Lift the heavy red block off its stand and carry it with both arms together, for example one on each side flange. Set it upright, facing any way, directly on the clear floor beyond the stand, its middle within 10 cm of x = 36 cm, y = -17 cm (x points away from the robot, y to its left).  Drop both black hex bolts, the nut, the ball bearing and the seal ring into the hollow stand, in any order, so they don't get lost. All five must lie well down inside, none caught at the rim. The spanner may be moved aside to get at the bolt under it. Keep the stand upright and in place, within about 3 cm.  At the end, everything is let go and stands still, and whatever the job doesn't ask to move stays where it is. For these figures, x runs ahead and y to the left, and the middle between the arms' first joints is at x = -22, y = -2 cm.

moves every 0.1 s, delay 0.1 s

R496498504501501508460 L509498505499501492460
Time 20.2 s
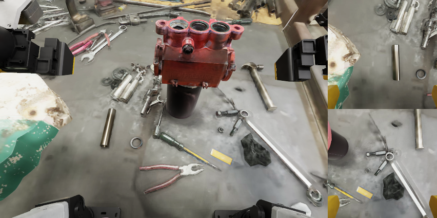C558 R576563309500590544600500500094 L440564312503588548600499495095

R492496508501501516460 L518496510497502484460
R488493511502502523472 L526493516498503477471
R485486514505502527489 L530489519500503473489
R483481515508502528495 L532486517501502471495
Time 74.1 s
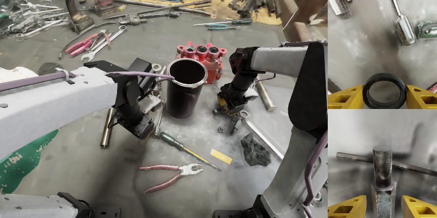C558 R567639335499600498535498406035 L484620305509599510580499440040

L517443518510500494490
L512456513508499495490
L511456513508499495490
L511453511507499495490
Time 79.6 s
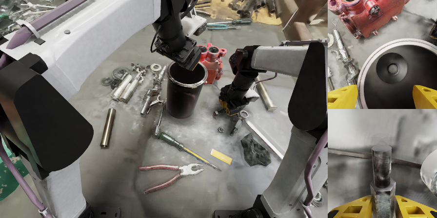C558 R567637332499600492535493407021 L516584345534586537575499434056

R498445515512494498490 L476485529504511495500
R498449515512495498490 L485497520502510496500
R497444516515491496490 L484503520501510496500
R496442513516487494490 L482503523502510496500
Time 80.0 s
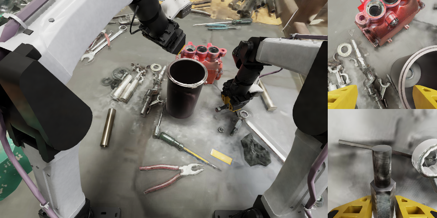C558 R568630333499600494537495407021 L507579355539584538571499430056

R494439511516485493490 L478502526503510495500
R492435511518483492490 L476511526503510495512
R491434511518483492490 L479517524503511495512
R492437510517483492490 L483518522503511495506
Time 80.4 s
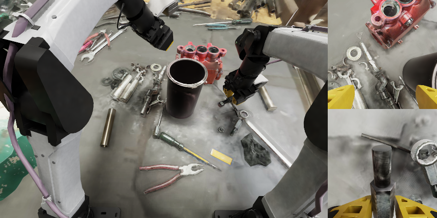C558 R566618334505600506550503413021 L498582365544581538567499425067

R493438509517484492490 L485525519502510495500
R493438508517484492490 L486530518503510495500
R493436507517484491490 L485535516502510494500
R494445507515487493490 L489531507499508496500
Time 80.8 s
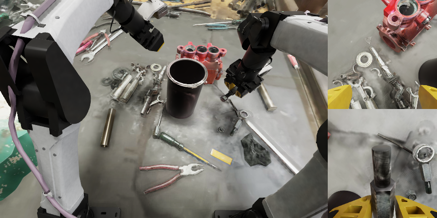C558 R565608335508599515560507421021 L494588372549578539562500422067

R494445506515487493490 L489535507498508496500
R494444505515486493490 L489535510500509495500
R492438504517485492490 L485540513501509495500
R493443504516487494490 L487535508499507496500
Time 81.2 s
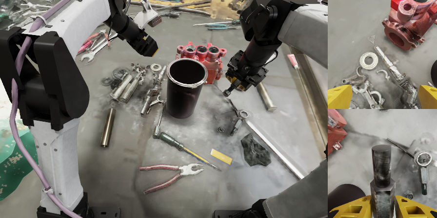C558 R564600336511597523570509429021 L490597377553576538558500418067

R494441503516487494490 L487535507499507496500
R494441503516487493490 L489534509500508495500
R492437502517485492490 L485539512501509494500
R493444501515488494490 L487532509500507495500
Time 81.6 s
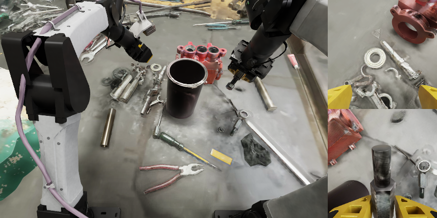C558 R562591337512594533578512438021 L485608381556575535554499416067

R489442500516486493490 L491529511502507495500
R485440499518484492490 L497524516504507494500
R485444499517485493490 L500517515505507494500
R477444500520483492490 L507522513503505495500
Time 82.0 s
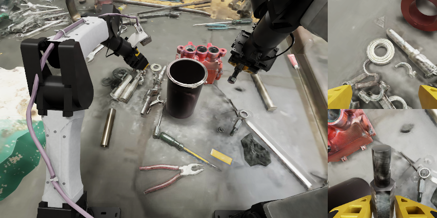C558 R559583338512590541586512450021 L483620385558575532550498414067

R470445501522481491490 L515522513503504496500
R460454498521480490490 L514513510502503496500
R458465493519481490490 L510506504501502496500
R469476492514486491490 L508498501501502496500
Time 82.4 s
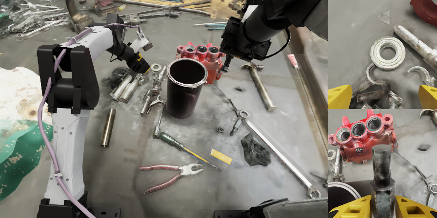C558 R548573340508580559595513470021 L484628388560574532549499413067

R470479493513486491490 L505495501501502496500
R467478494515486491490 L505495500501502497500
R469475493515487493490 L505496500501502497500
R468476491516486492490 L504498499500502497500
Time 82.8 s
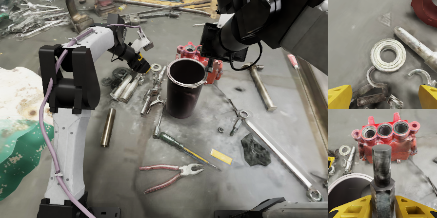C558 R534573341502573568599507490021 L484628389560573533549499413068

R468476493517486492490 L505498499500502497500
R474477492515488493490 L505497499500502497500
R482487491511491494490 L504499498500502497500
R489492492510494496490 L504499498500502497500
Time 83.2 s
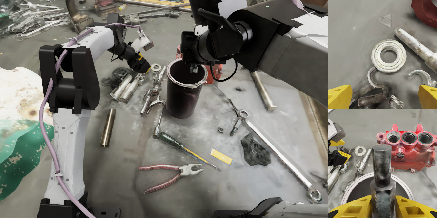C558 R524574341497566575600501502021 L484627389560573533549500413067

R491491492509496498490 L504499498500502497500
R495490492508497499490 L504500498500502497500
R498488494507499500490 L505500498500502497500
R500486494507499501490 L504500498500502497500
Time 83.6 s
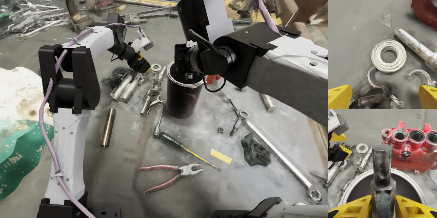C558 R522580341497565576600498506021 L484627389560573533549500413067

R499484494507499501490 L504499498500502497500
R499484494507499502490 L504499498500502497500
R499483494507499502490 L505500498500502497500
R499482494507499502490 L504499498500502497500
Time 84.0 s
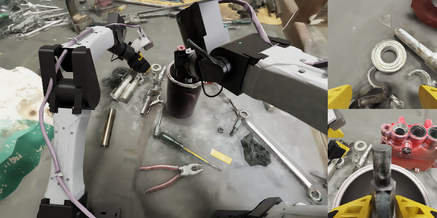C558 R522584341497565576600497506021 L484627389560573533549500413067

R499482495507499502490 L504500498500502497500
R498479495507499502490 L505500498500502497500
R498476495507499502490 L504500498500502497500
R498474495508499502490 L504499498500502497500
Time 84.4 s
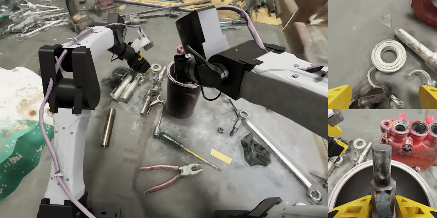C558 R522586340497565576600497506021 L484627389560573533549500413068

R498474495508499502490 L504499498500502497500
R498474495507499502490 L505500498500502497500
R498474495507499502490 L504500498500502497500
R498473496507499502490 L504500498500502497500
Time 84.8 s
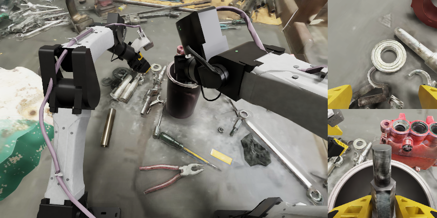C558 R522586340497565576600497506021 L484627389560573533549500413068

R498473496507499502490 L504500498500502497500
R498473496507499502490 L504500498500502497500
R498473496507499502490 L504499498500502497500
R498473496507499502490 L504500498500502497500
R498476496506500502490 L503500498
R499483498505500501490 L503501498
R499491501 L502501498
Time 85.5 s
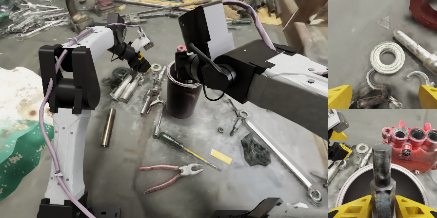C558 R522581339496561579600498507021 L485627389561572533548499412068

R499495502 L502501498
R498495501 L502501498
R498496501 L502502498
R498496501 L502502498
R499496501 L502502498
R499496501 L502502498
R499496501 L502502498
R499496501 L502502498
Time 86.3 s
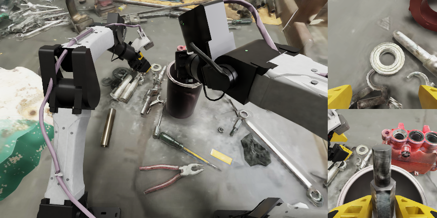C558 R522580339496561579600497507021 L485627389562572533548499412068

R499496501 L501502498
R499496501 L500503498
R499497501 L500503498
R499497501 L500503498
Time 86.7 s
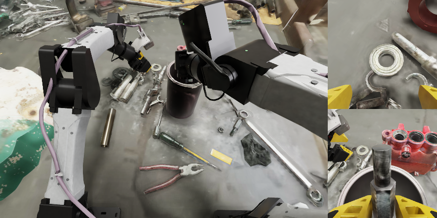C558 R522580339496560580600498507021 L485626389562571532547499412068

R499497500 L499503498
R499497500 L499503498
R499497500 L499502499
R499497500 L499502499
R499497500
R499497500 L499502499
R499497501 L499502499
R500497501 L500502499
R500497501 L499502499
R500497501
R500497501
R500498501496497499515 L506508503
R499498500491495498515 L513515508500500499500
R498498501488492497513 L518520510
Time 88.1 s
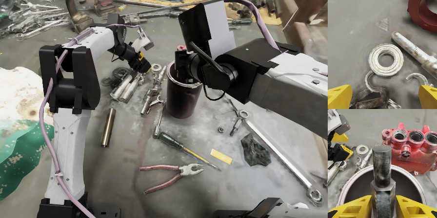C558 R522579339496561579600497508028 L486628389563571532547499412068

R497506503485491497500 L521518512
R511515499484491496500 L517508512
R524519495484491496500 L511499513503498499500
R534516490485491497500 L508500511502498499500
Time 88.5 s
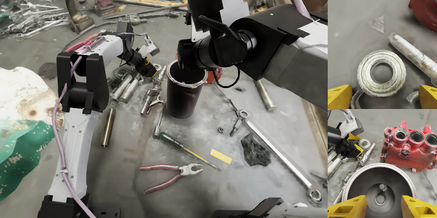C558 R524575337493569572599494515035 L492636391564571530545497411068

R522508492490492499500 L504498509
R521500490492492500500 L504499508
R526500487491491500500 L504500508
R536502485489491499500 L505501508
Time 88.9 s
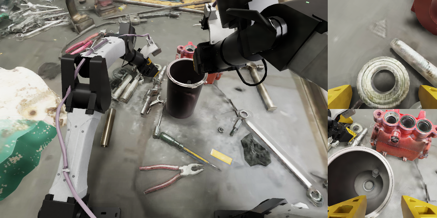C558 R535577334493577564598493520035 L494637392564570531546497411068

R525502489492492500500 L504501506
R522505489492491501514 L503500505
R525512487489490500514 L501499505
R531515486488491500507 L500499505
